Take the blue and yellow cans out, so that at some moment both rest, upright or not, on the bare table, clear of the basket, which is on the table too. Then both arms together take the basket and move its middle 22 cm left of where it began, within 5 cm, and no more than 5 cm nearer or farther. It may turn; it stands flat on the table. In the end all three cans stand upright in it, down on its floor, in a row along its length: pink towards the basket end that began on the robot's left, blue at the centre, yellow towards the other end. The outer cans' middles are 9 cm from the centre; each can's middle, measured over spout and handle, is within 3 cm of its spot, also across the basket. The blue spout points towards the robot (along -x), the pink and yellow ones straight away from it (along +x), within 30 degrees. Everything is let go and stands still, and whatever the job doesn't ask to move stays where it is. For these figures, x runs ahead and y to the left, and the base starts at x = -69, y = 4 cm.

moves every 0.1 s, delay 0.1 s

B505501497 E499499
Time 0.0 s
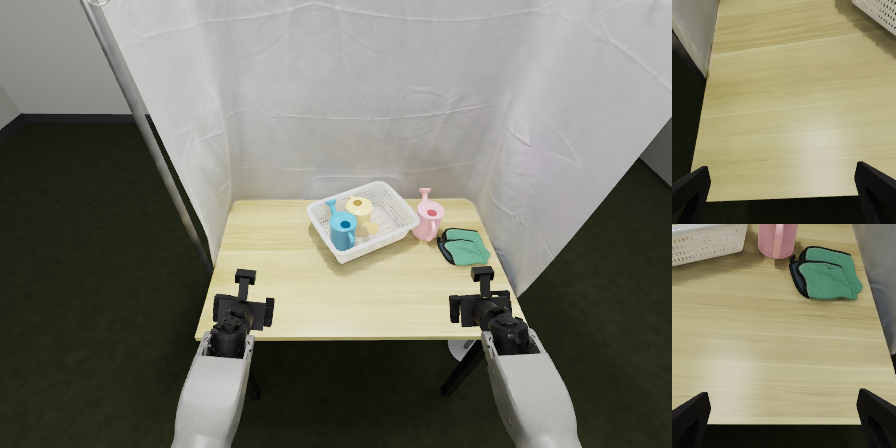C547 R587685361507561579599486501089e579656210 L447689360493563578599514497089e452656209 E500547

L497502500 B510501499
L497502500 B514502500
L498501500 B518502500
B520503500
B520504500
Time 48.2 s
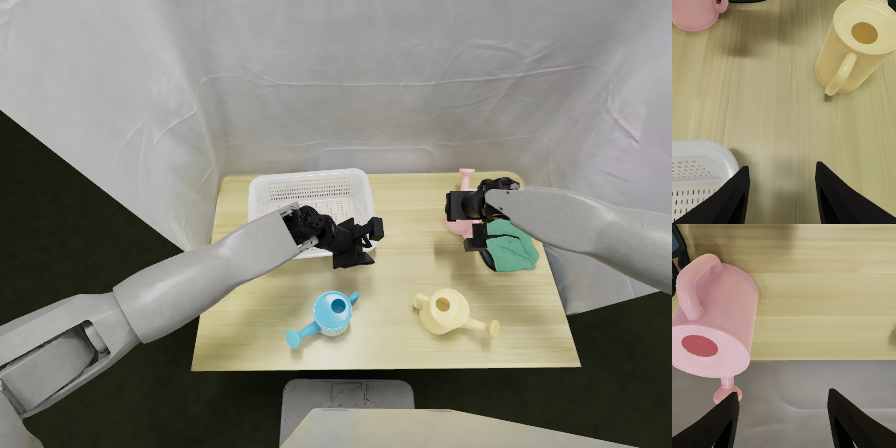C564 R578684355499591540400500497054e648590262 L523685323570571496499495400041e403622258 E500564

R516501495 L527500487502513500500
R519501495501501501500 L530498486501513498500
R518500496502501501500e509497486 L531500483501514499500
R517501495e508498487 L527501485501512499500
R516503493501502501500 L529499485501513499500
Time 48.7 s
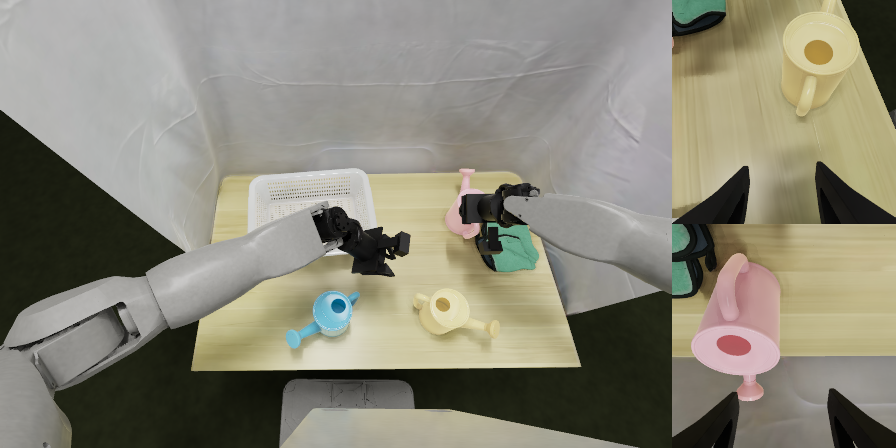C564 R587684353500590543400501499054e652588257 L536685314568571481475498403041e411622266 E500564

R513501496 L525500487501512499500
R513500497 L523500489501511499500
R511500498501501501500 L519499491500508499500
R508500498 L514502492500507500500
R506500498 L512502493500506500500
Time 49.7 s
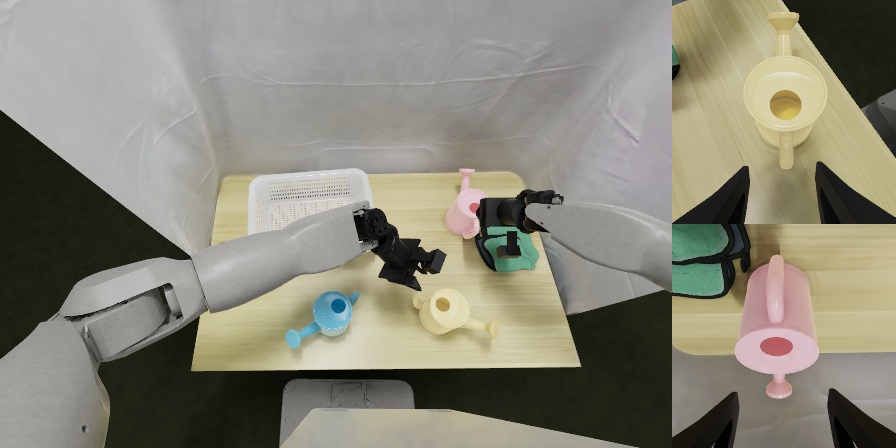C564 R596683352500589546400500500054e656585252 L550684307563570467453501412041e422623273 E500564

R502501498 L507502494500504500500
R500501499 L505502496
L503502498
L500502499
L499502498
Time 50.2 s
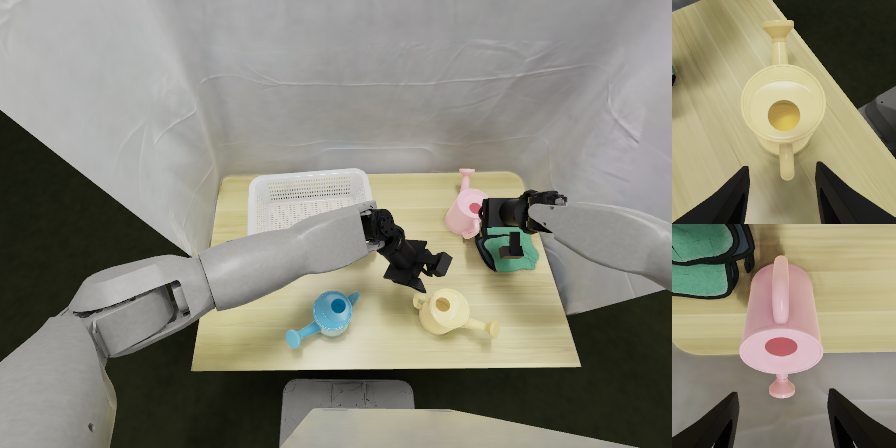C564 R596683352499589546400500500054e657585251 L551684306562570465450501413041e424623274 E500564

L500502498
L500502498
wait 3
L499508500501498503500
L498515499503497507500
L501526498505496510500
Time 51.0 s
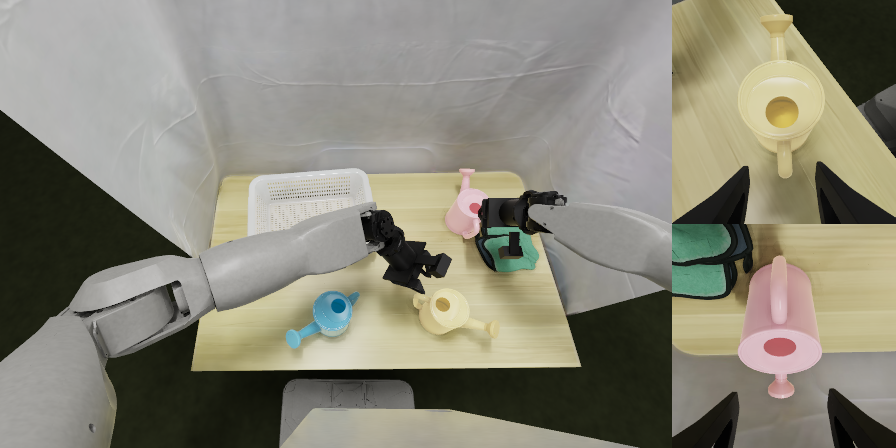C564 R596683352499589546400500500054e657585251 L551688306559574467452500412041e425624274 E500564

L506531496505496511500
L510532496504497508500
L513531495503498506500
L509526497502499503500
L506523495
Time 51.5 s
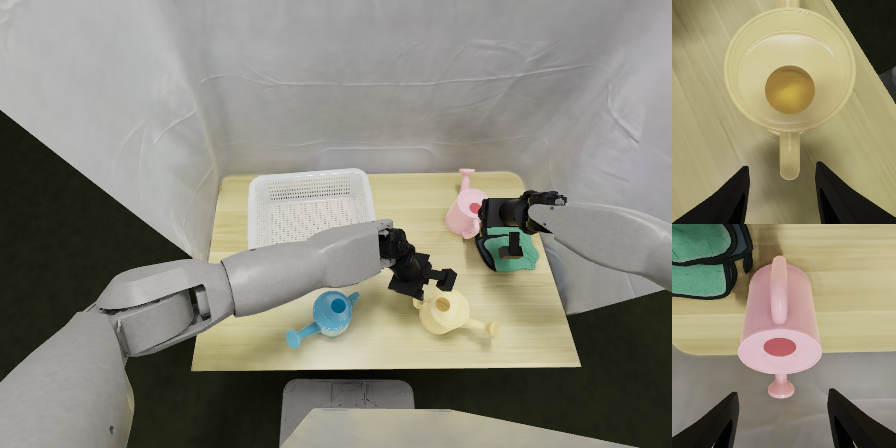C564 R596683352499589546400499500054e657585251 L554702305550583475455500410041e431626274 E500564

L503515497
L501511501
L501505501
L501502501
L501500500500499500460
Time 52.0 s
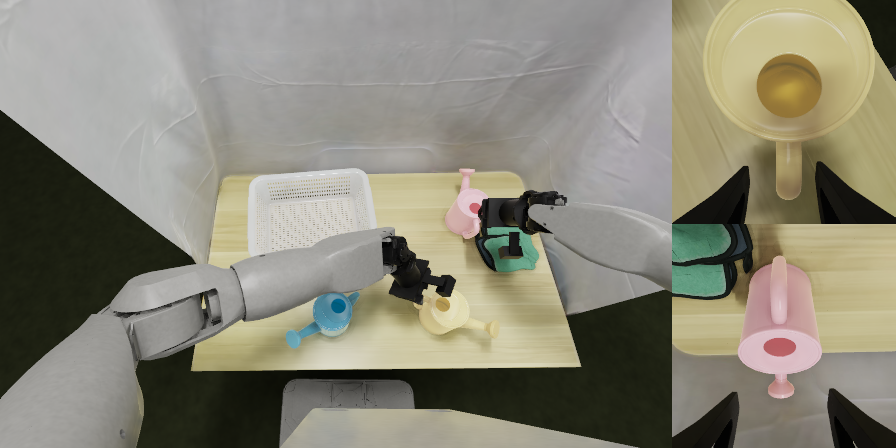C564 R596683352499589546400499500054e657585251 L554707304550583475455500410041e434627273 E500564

L501500500500499500460
L501500500500500500475
L500500500500500501486
L500500500500500500486
L500500500500500500486
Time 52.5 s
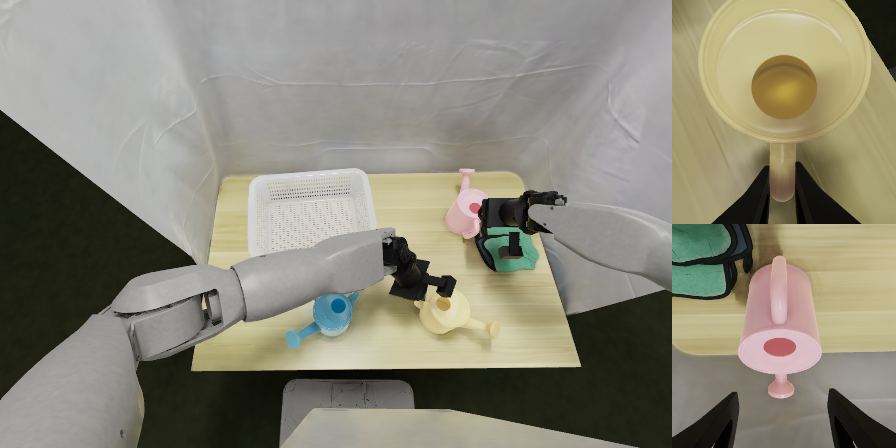C564 R596683352499589546400499500054e657585251 L555707304550583475456500410015e433627273 E500564

L500492500
L499484501
L496469502499499497490
L494456501497500494490
L489446508495499490490
L486444512495499488490
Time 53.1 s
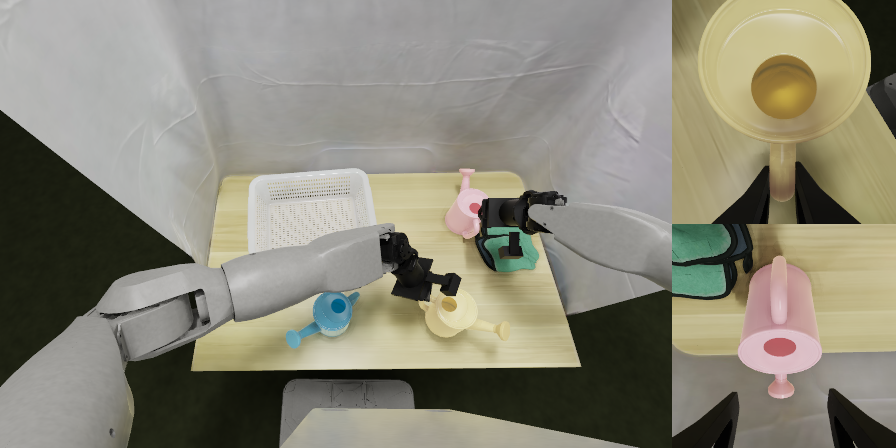C564 R596683352499589546400499500054e657585251 L554692303556578472456499410015e428626273 E500564

L486452509495500488490
L487462504495501490490
L492479502497500494490
L497491500
L500498499
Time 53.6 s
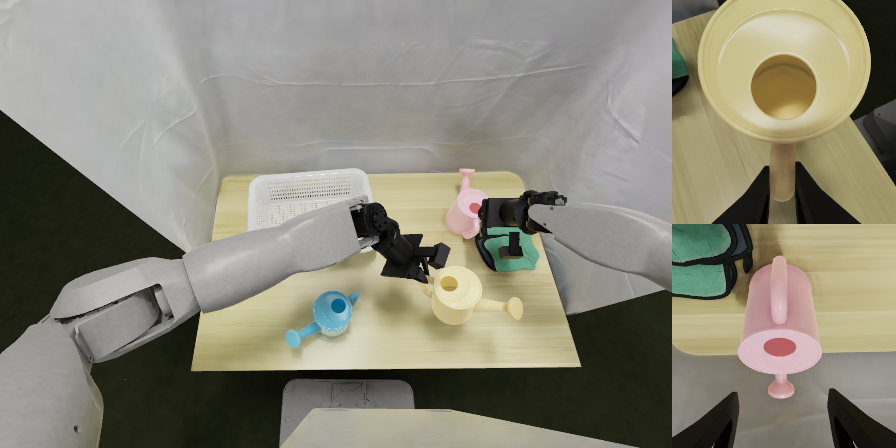C564 R596683352499589546400499500054e657585251 L549677307566568468457499410015e420622273 E500564

L501498499
hold
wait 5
R501510500499501500486 L491493505500498500490
R502520499497500500486 L483486511500496501490
R504531498494500499493 L474483518501492502490
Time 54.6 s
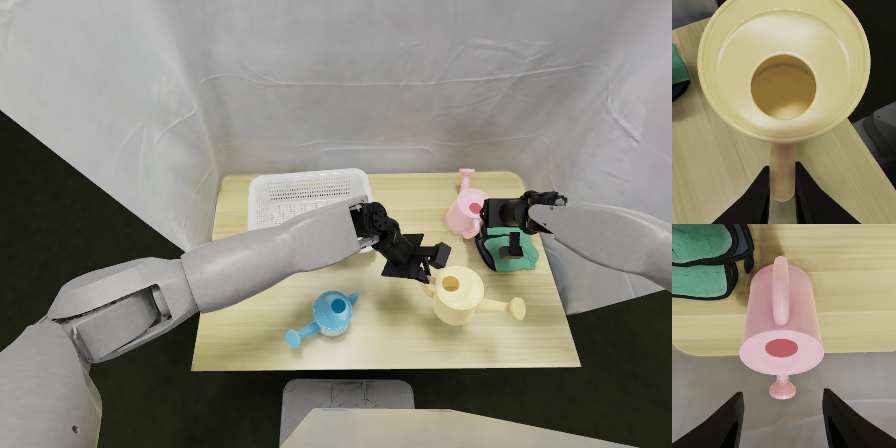C564 R599686352500589545400500501039e656586252 L548673306567567468458499409015e417621272 E500564

R500537497493499500500 L468485522501489502490
R497529498494500500500 L474488517501491501490
R498528498495500500500 L473493516500488502490
R500530499496500500500 L471497517500483503490
R501529500 L469500514499481503490
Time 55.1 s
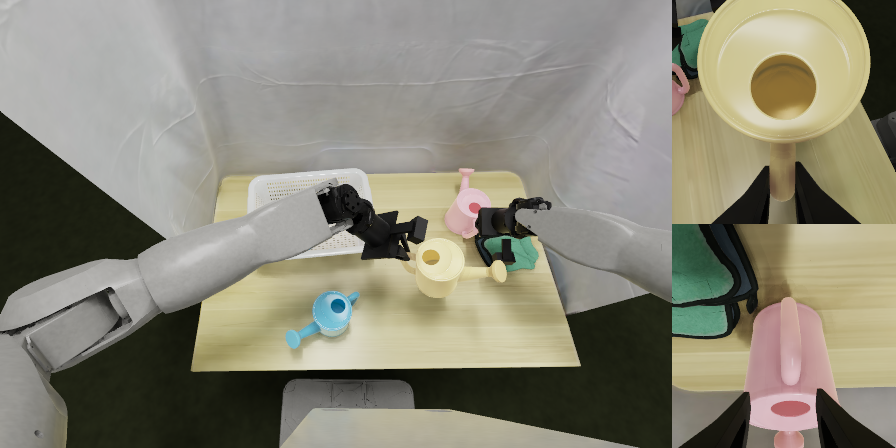C564 R599701352500593537400499501040e651591255 L536666317571569484478500402015e407618268 E500564

R499525497 L466503516499480503490
R498516499 L467504517499480503490
R499510500 L469504515499480503490
R499504501 L472505513499480503490
L473505512499480503490
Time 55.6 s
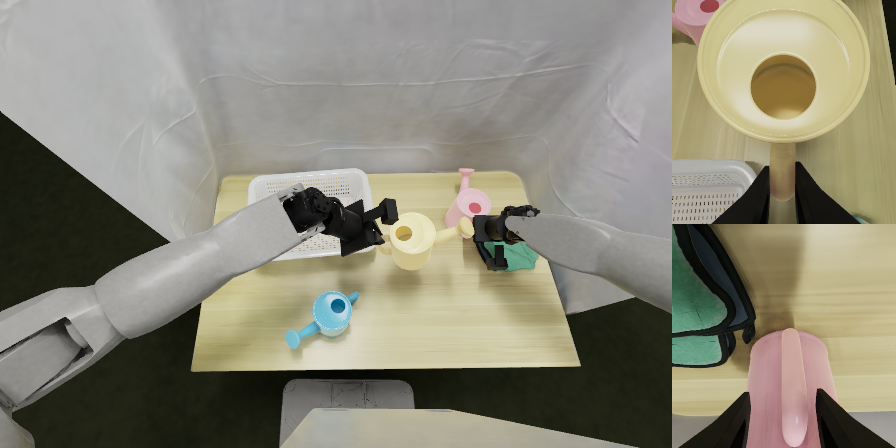C564 R599708351500594535400499501040e648595257 L522666328569572510514500401015e399619257 E500564

R500501500499500500460 L479505508498480503490
R500501500499500500460 L485506504498480502490
R500501501500500499475 L491506500498480502490
R500500501500499500486 L497507497497481502490e510516479
R499500500500500500486 L501506495497482501490e514517481
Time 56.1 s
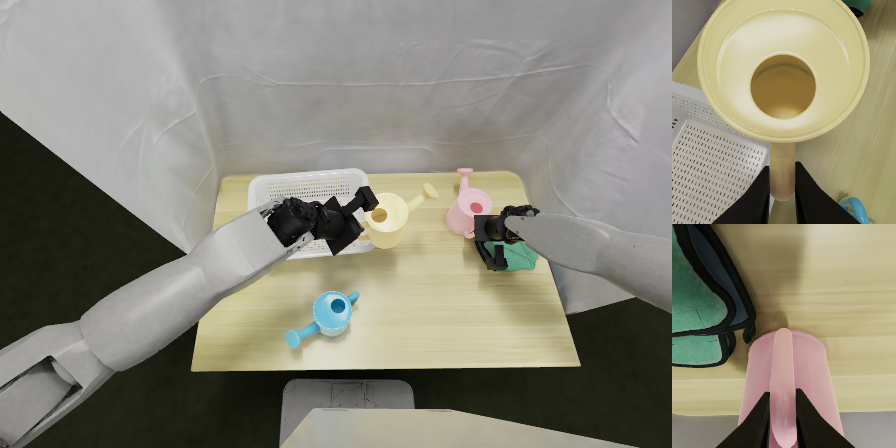C564 R599708351500594535400499501015e648595257 L512668333557575533550500413015e400626244 E500564

R500500500500500500486 L500505497497482501490
R500492499 L497501503499480501490
R500484499 L500504499498480500490
R500471499 L504507492496483500490e522517483
R504462501502500500490 L505507492496485500490e514509493
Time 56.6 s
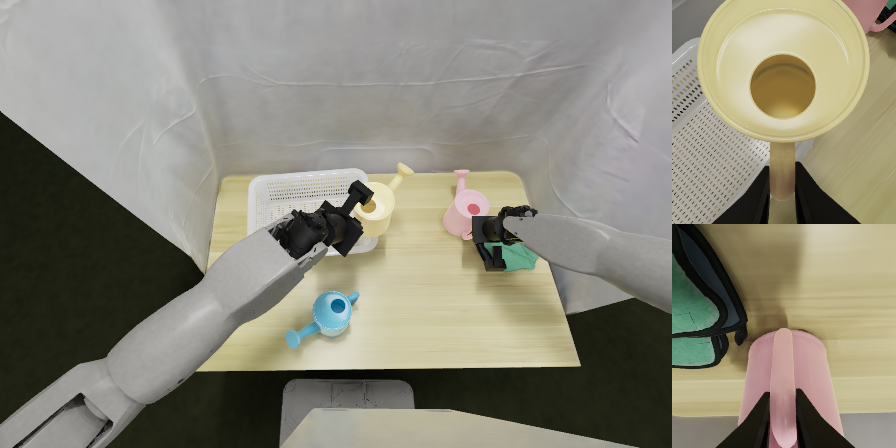C564 R596706348499594533400499499015e649593256 L510670334540578548577500436015e409635234 E500564

R507462505504501499490 L501502498498489500490
R506461505504501499490 L493496511502487502490
R503461501504501500490 L499499504500488500490e515508495
R500461500504500501490 L504502498498490499490e513506497
R504470502503500500490 L503503497498493500490
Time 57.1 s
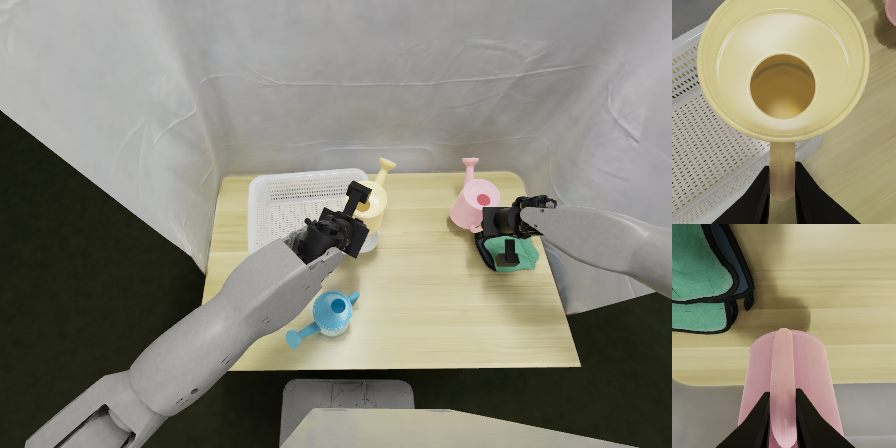C564 R596689348499593537400499499015e655587252 L510670334530580553588498453015e416639231 E500564

R505475502503500500490 L498501502499491501490
R503478501 L499500502499490500490e509504501
R501479500502500500490 L501502500499491500490e504501504
R502482502e504497493 L500505498499495500490
R502484503503501500490e504498493 L493499507501494501490
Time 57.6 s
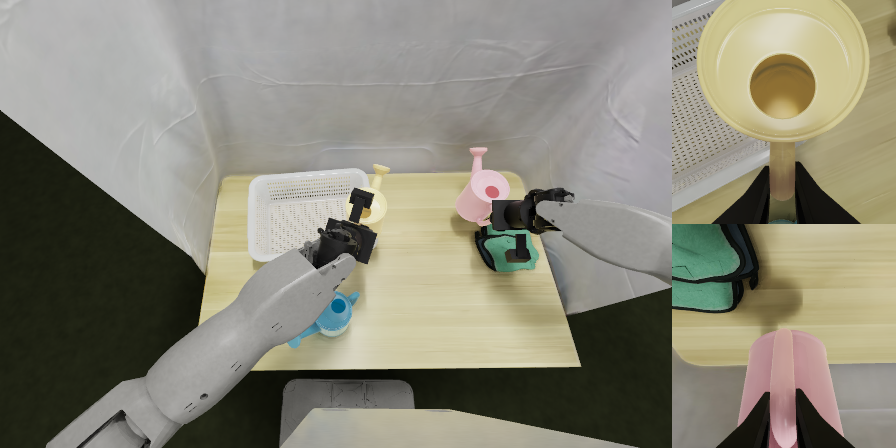C564 R597679348499592540400499499015e658582250 L510672333522581554594498465015e421641229 E500564

R502491501 L495499506500495501490
R502495497 L500502502499491500490e513505499
R502494497 L499503501498486500490e522509495
R501492499 L498503502499488500490
R502495500 L501503500498488499490
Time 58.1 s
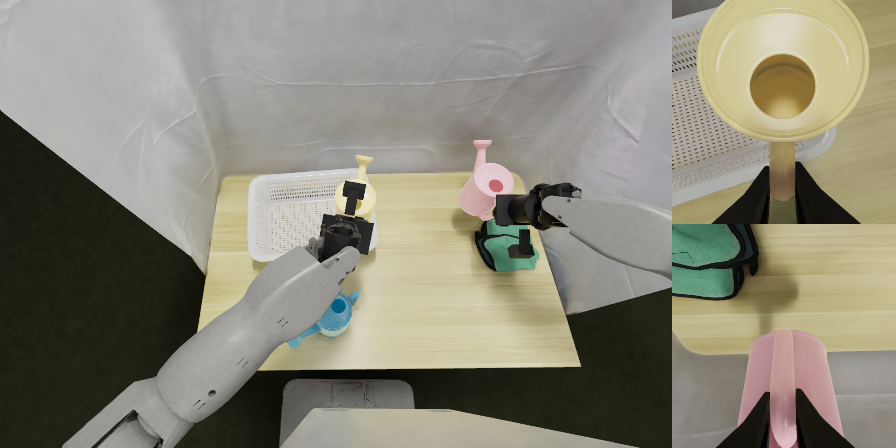C564 R597676348499591542400499499015e659582248 L507670336511581558598499483015e429644227 E500564

R503498500 L499504500498485500490e591521451
R502498501 L500506498497484500490e596517452
R502498500 L503508495496485499490e588511459
R501498500 L503508494496489499490e567506469
L501506496497492500490e545503480
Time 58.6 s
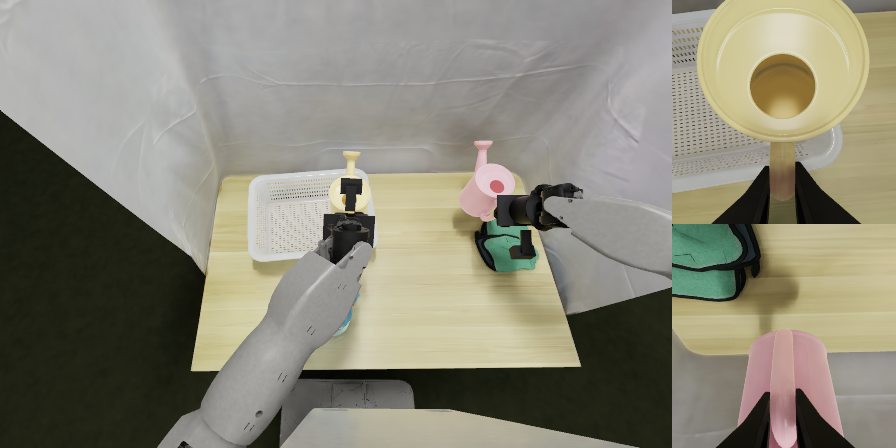C564 R597676348499591541400500500015e659581248 L506670338502581558600499498015e449649216 E500564

L502505496498496500490e524501489
L503503497
L499502499
L498501501
L498501501
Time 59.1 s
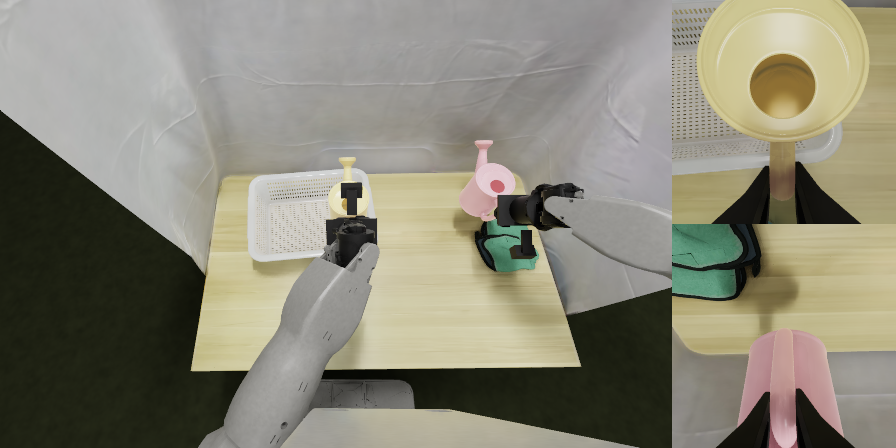C564 R597675348500591542400500500015e660581248 L507671336501582557600498502015e459649211 E500564

L498501501
L498501500
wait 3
L499510504
L498519507
L497529511499501500490
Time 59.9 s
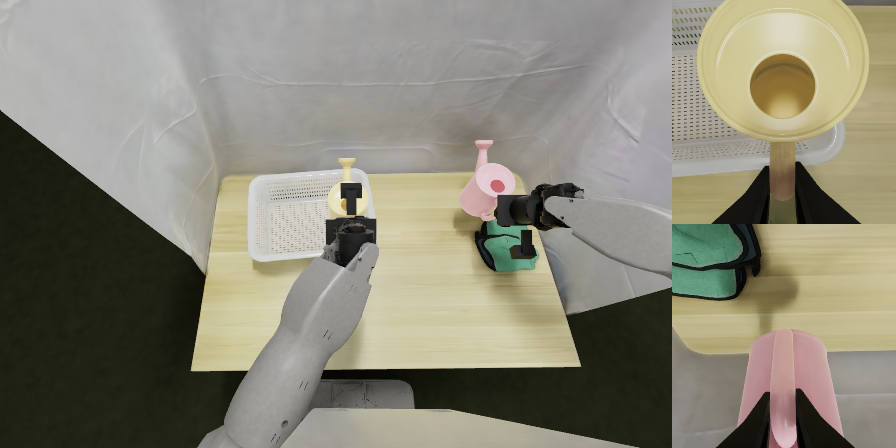C564 R597675348499591542400500500015e660581248 L506675337500583556600498502015e458649212 E500564

L495533513
L497526511e499500507
L497526510e501500505
L499532508
L501527506
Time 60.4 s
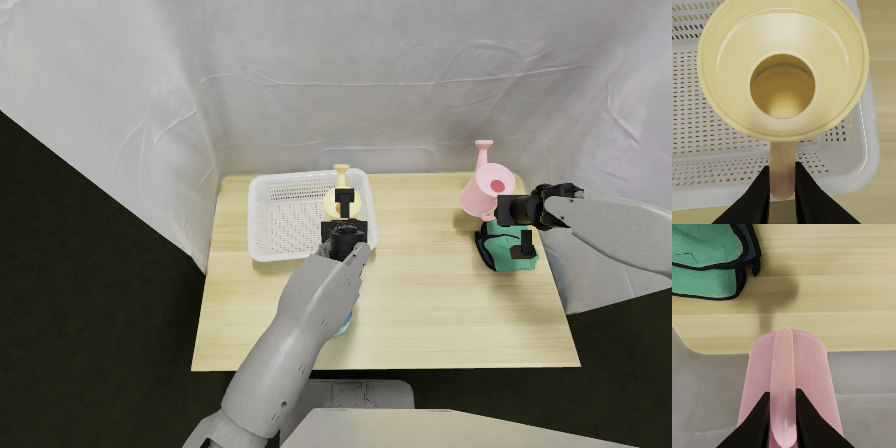C564 R597675348499591542400500500015e660581248 L505690343501583556600498501015e455649216 E500564

L499526505
L498529504
R499500500 L500525504
R497500500 L500522501
R485498499 L500516500
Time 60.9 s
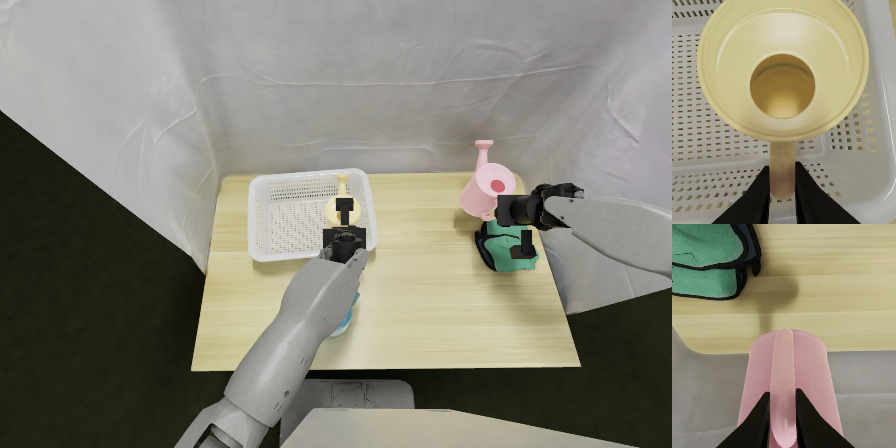C564 R597675348500591542400500500015e659582248 L504703344500583555600499501015e454649218 E500564

R473497498 L500510500
R463496497 L501504501500500500526
R454496497 L501501501500500500526
R455495497 L501500501500500500522
R457495498 L502500500
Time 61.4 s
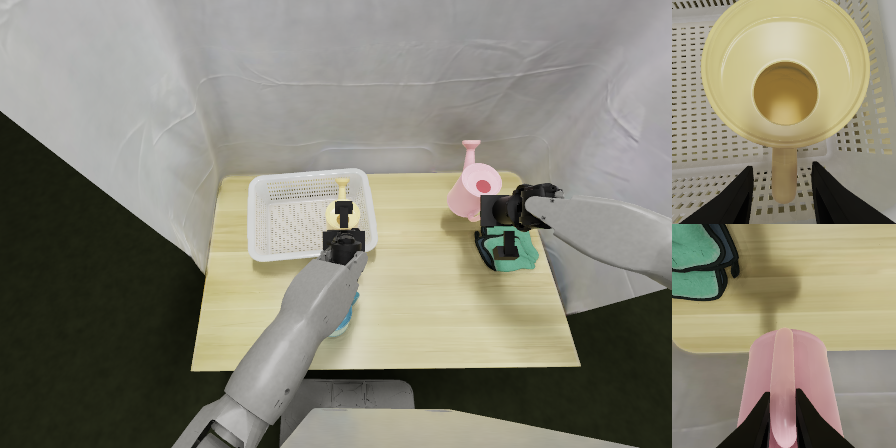C564 R584673346501591542400501501015e656585252 L504705344500583555600499501039e453649219 E500564

R458495497 L501500499
R457495498
R468496499
R468497499 L501493498
R466496498 L501488497
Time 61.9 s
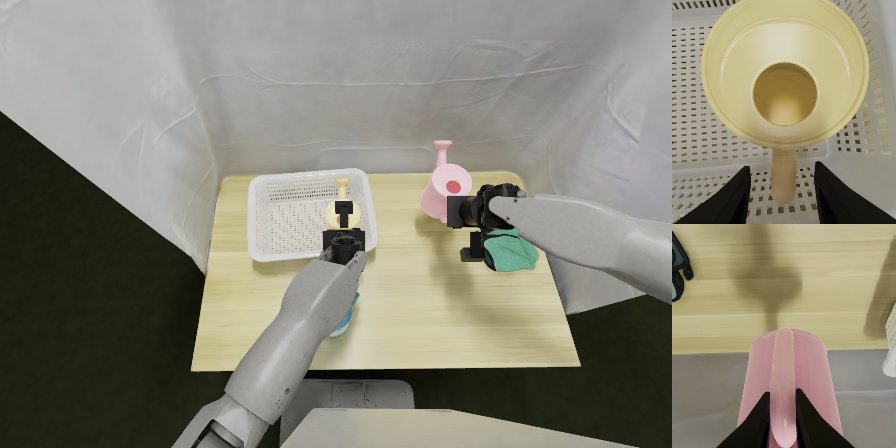C564 R567672345500591541400500500015e649591259 L504705344499583555600500501039e453649219 E500564

R460496498500500500490 L500485496
R466497499e483516511 L501488497501501500500
R464498498e481517510 L499485493502502500500
R464500497 L498478490503502500500
R461503494 L496472488503502500500e494500482
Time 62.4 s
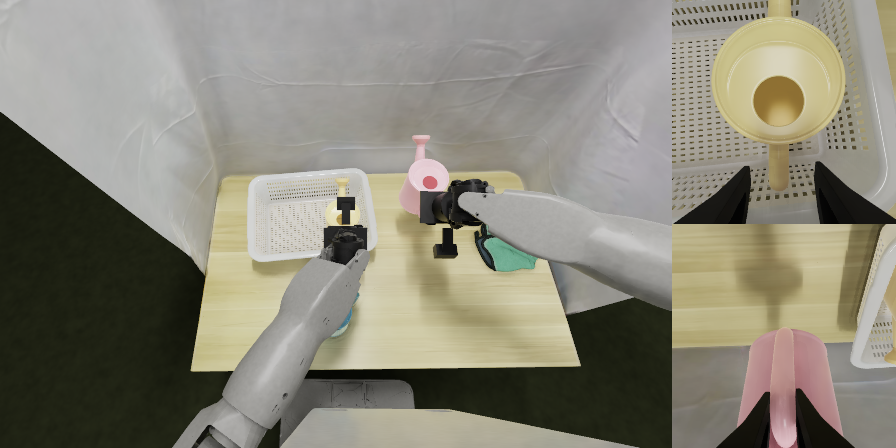C564 R553669346501590543400500502015e641597265 L505696343501582558600499499039e452649217 E500564

R468502495 L496481491
R465502495500499501490 L492486487503502499540
R465502496 L487484485506503499540
R461502495 L480484481507504500537
R468502496 L483491485504503501517
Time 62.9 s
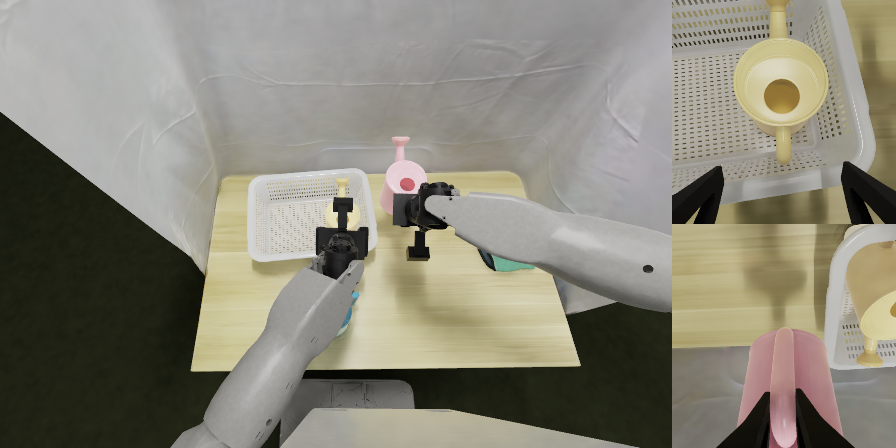C564 R538669345502590543400501503015e632603271 L501686337505577564600498495083e444648209 E500564

R466501496 L481496485505503500507
R465501496499500500490 L477497484507504499500
R461502496 L468497481508504500500
R468501496 L471503483504502501500
R466501495 L472503484504503500500
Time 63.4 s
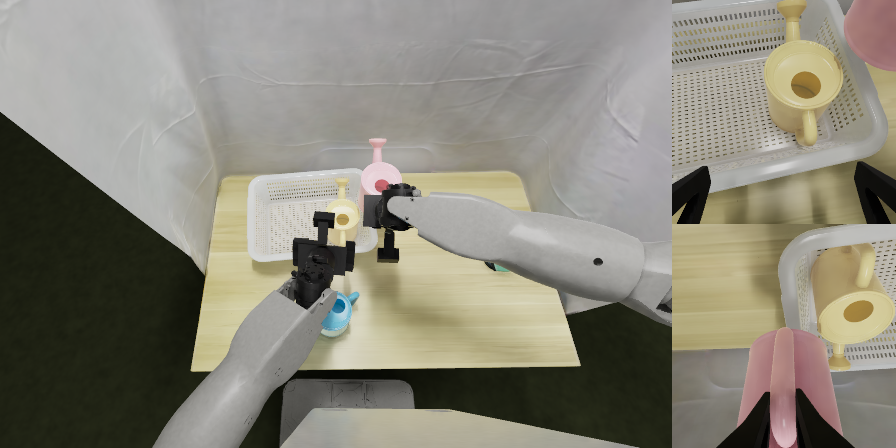C564 R521669343501591542400500502015e620609276 L490685330509570571599498489089e426643200 E500564

R465502496 L472501483506504499500e457481483
R462502496 L464500480508504500500
R468501496 L469503485505503501500
R465500495500499501490 L473505483504503501500
R465501496 L473500483506504499500
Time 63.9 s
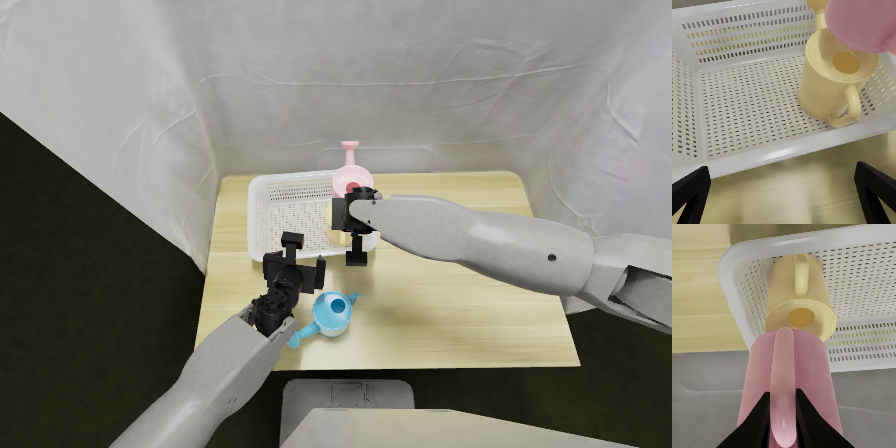C564 R506669341500591542400499502015e608613281 L478686323515562577599497484089e409634192 E500564

R462502497 L468499480507505499500
R469500496 L469503484504502501500
R466500495 L473504483504503500500
R465503496 L474502482506504498500
R462505496 L467503479507505500500
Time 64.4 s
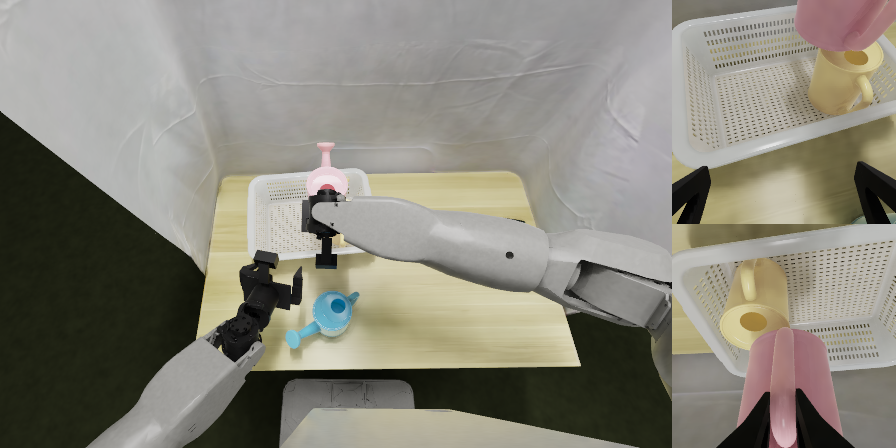C564 R493670341501591542400500503015e595616284 L467683316523551583597495476089e396624185 E500564

R469502496 L471504484504503502500
R466501494 L475505482503503500500
R465505496500500500490 L473502482506504499500
R462508497 L465501480507504499500
R470505496e474498506 L471506483503503501500
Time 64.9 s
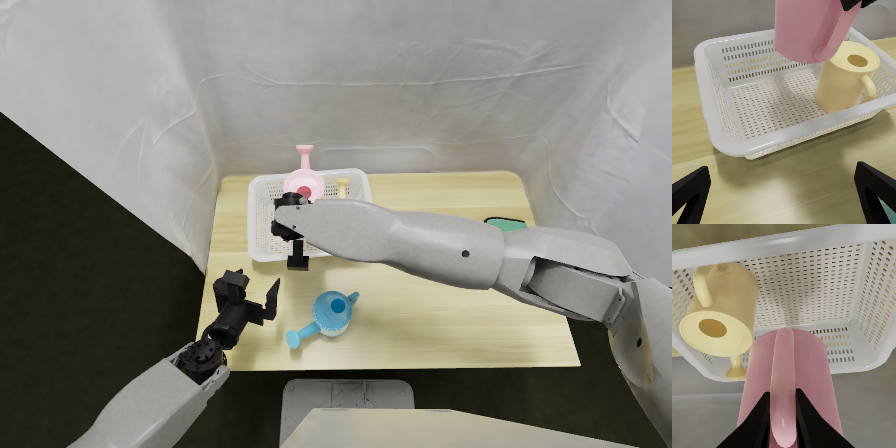C564 R478672341502591542400500505015e582618286 L452683309528541587595497470089e386613180 E500564

R470503493e476497506 L477506484503503501500
R473505496 L480503485504503499500
R476503502 L479501487504502499500
R478502501 L479503488503502501500
R481502499 L486503489502502500500
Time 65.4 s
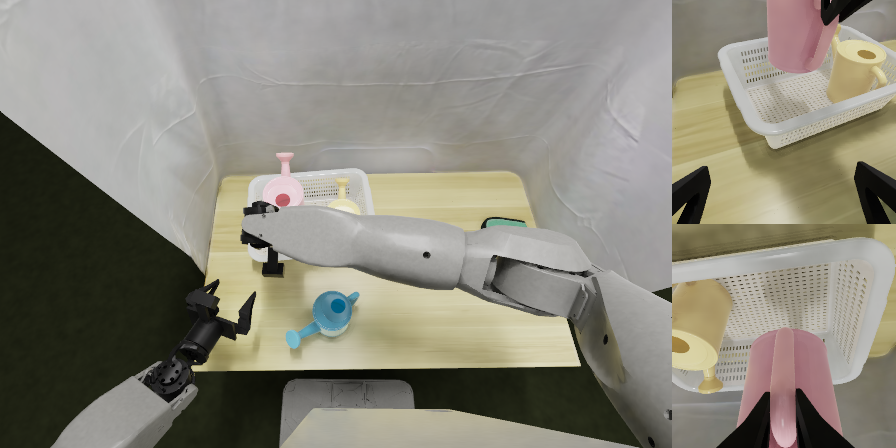C564 R467675338502591541400501504015e571618287 L442684303532535588594498467089e380604177 E500564

R483501498 L488502492502502500500
R487501498 L489501495e490490504
R490502499 L490500496501501500500e490490506
R490503499 L491499497502501500500
R489502498e491495504 L492500496
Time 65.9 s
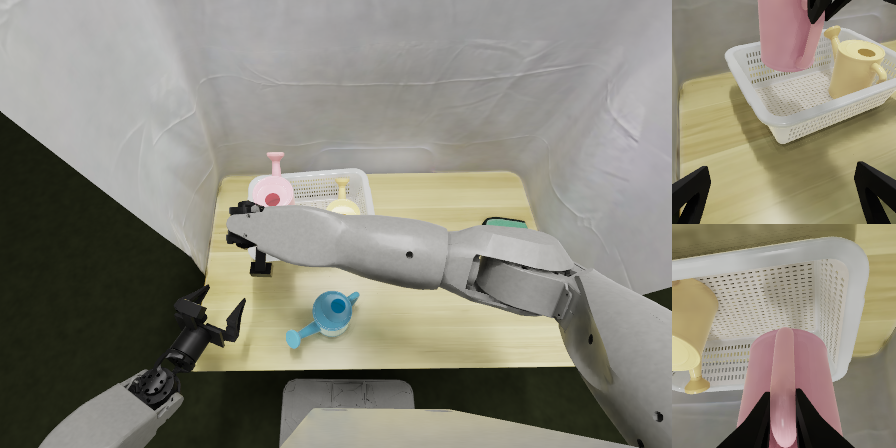C564 R462675338502591541400500504015e565618287 L437684301534531589594499465089e376600178 E500564

R489502498e491495505 L493502494501501500500
R491500500 L495501495e493493505
R494498502 L495501499e493494506
R497498501 L497500501
R498499501 L499499501
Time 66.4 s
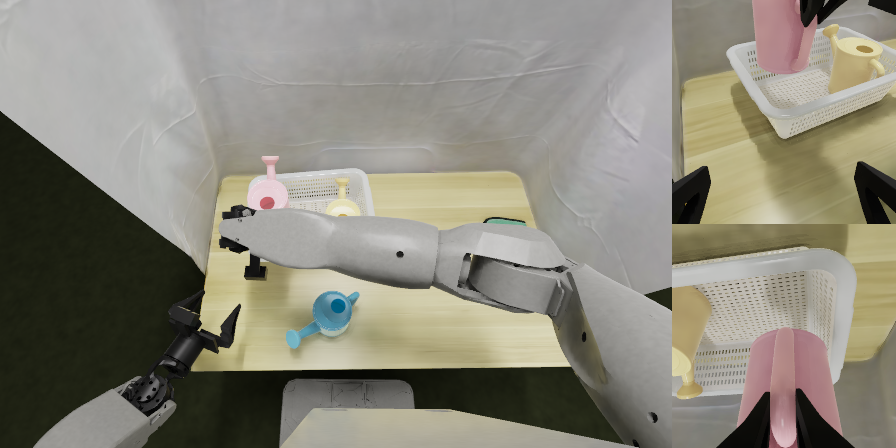C564 R459677336502591541400501503015e563617288 L435685298535531588593500463089e374598179 E500564

R499499501 L499499501
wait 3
R500510500499501500490
R501520501498501500490
R503532501496501500490
R505538500495500500490
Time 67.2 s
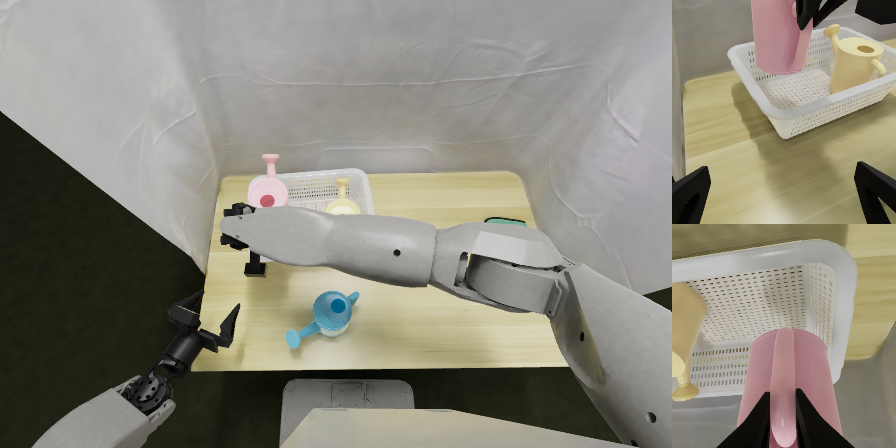C564 R459681339501592540400499505015e562618288 L435685299535531588593500463089e374597179 E500564

R505532497496500499490
R504532496496500499490
R501534498496500500490
R500527497
R502525497
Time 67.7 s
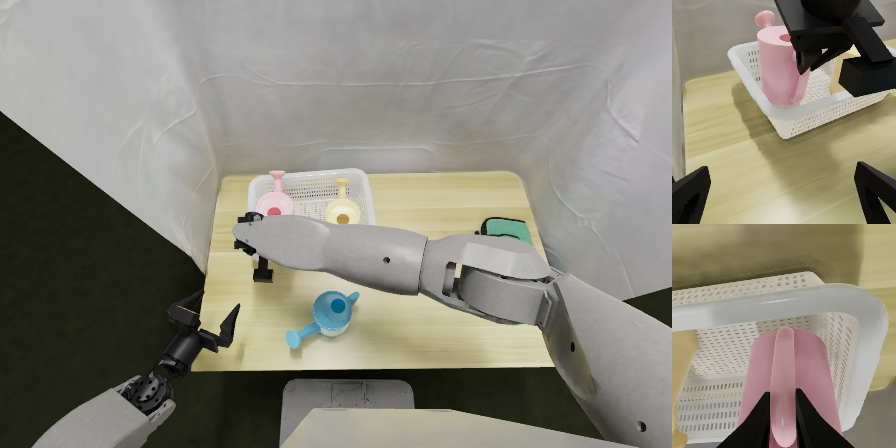C564 R461697339501594535400500505015e559621284 L435685299535531588593500463089e374597179 E500564

R500526498
R500525498
R500519497
R500513496
R499508496
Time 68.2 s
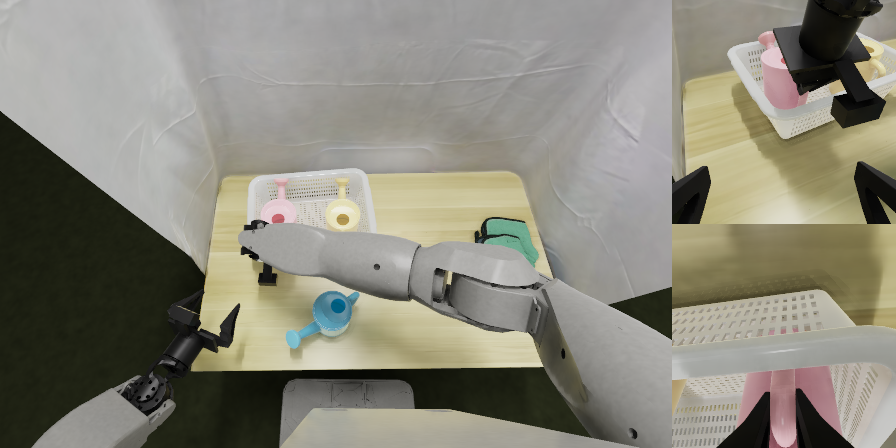C564 R461706339502594535400500505015e556623282 L435685299535531588593500463089e374597179 E500564

R499504497499500500526
R499502498499500500526
R498498497499500500522
R500496497e502503497
R501484497501500500500e508502499
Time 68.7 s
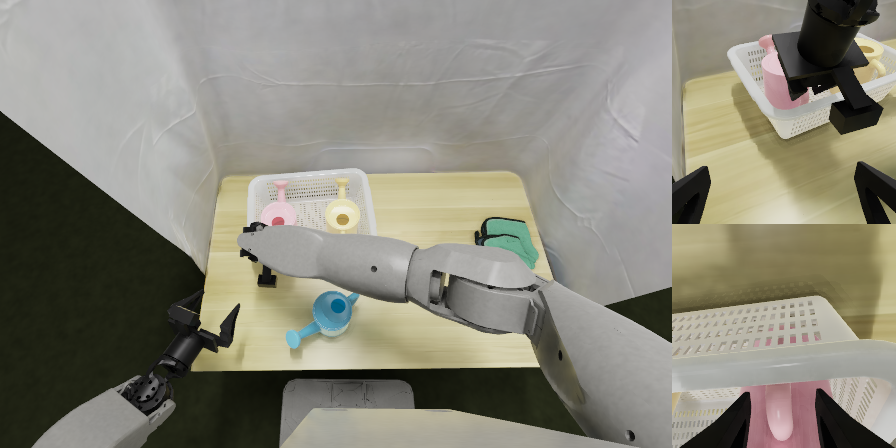C564 R460706339502594535400501504039e556623282 L435685299535531588593500463089e374597179 E500564

R501473497
R501461495505500501500
R505455499508501500500
R505459501509500500500
R503469500508500500500
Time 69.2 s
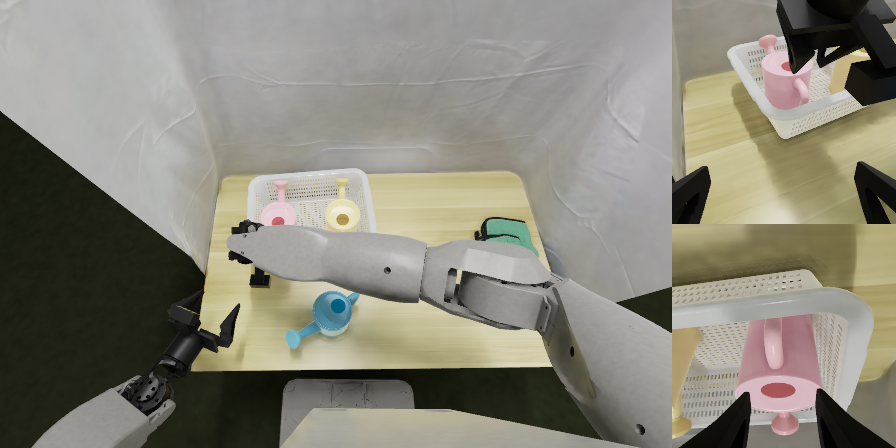C564 R458687337501590543400499504039e561622284 L435685299535531588593500463089e374597179 E500564

R503485499504500500500
R503498498
R504503499
R504504498
R504504498
R503504498
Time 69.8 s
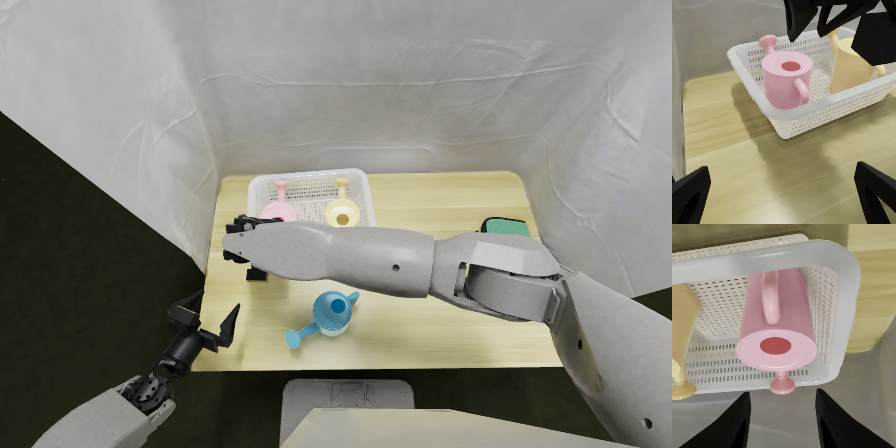C564 R458681338500588548400498504039e563620286 L435685299535531588593500463089e374597179 E500564

R503503498
R502502499
hold
hold
hold
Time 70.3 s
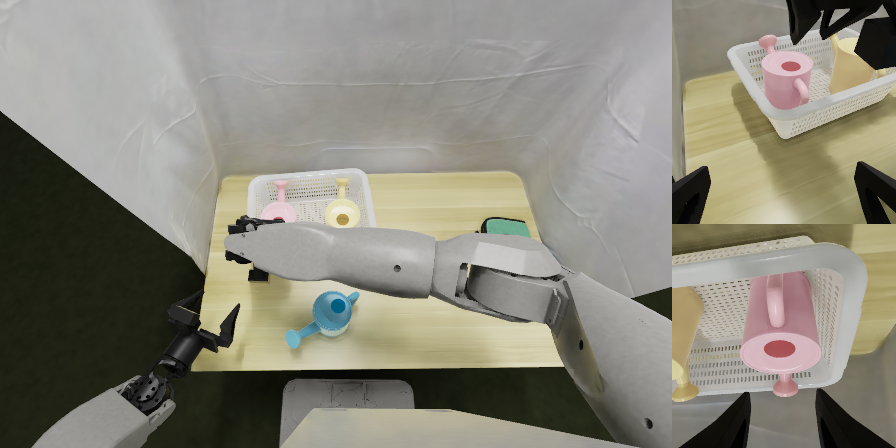C564 R459682338501588548400499504039e564621285 L435685299535531588593500463089e374597179 E500564

hold
R507501494499504500500
R514501488497508501500
R523503481496513501500
R529503478495515501500
R521502484497511501500
R521503484497511501500
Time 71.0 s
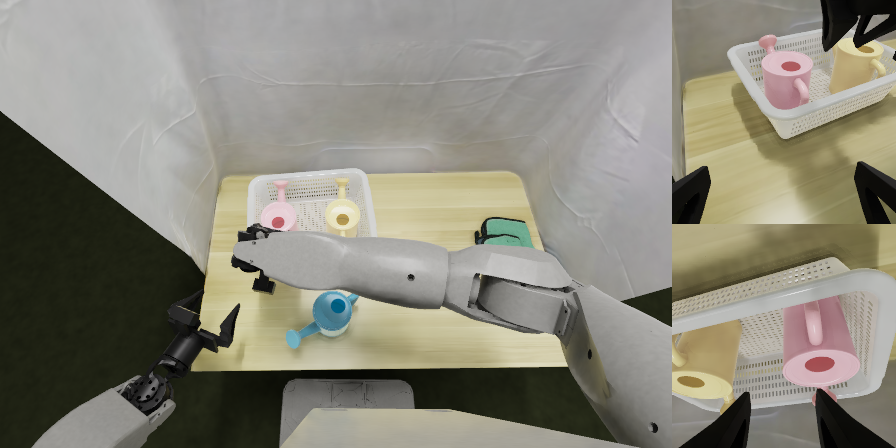C564 R469684329509591541403499522039e569624281 L435685299535531588593500463089e374597179 E500564

R526502481496514501500
R521500482496512502500e518501497
R525503481496512502500e521499498
R529502482497514502500
R525499486498512502500
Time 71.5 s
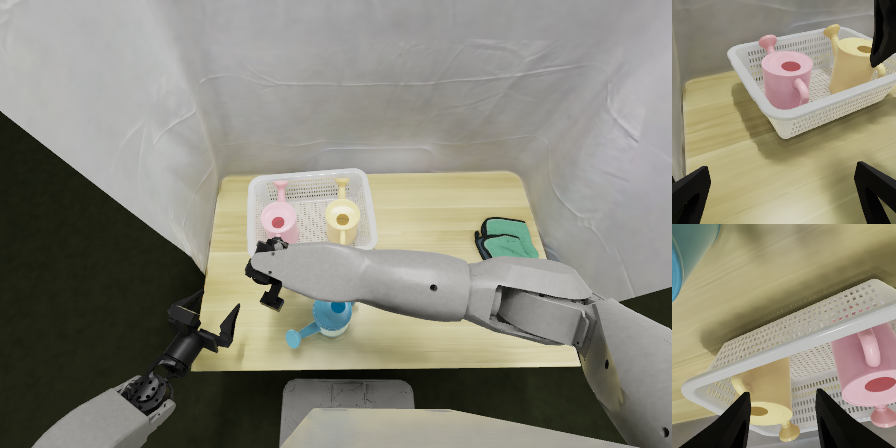C564 R481685319515594532410499544039e578626277 L435685299535531588593500463089e374597179 E500564

R525501485497513502500
R527502479496515502500e524499496
R522502479497512502500e522495501
R526502483497512502500
R525498487498513502500
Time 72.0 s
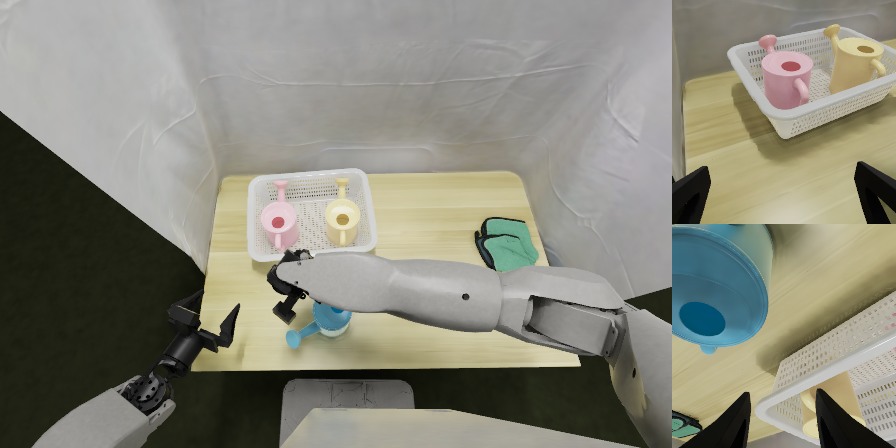C564 R492686309518596522423500563039e588627274 L435685299535531588593500463089e374597179 E500564

R524499486498512502500
R514502490499506501500e515494502
R511503490499505501500e513493504
R511499493499506502500
R510494499501507503500
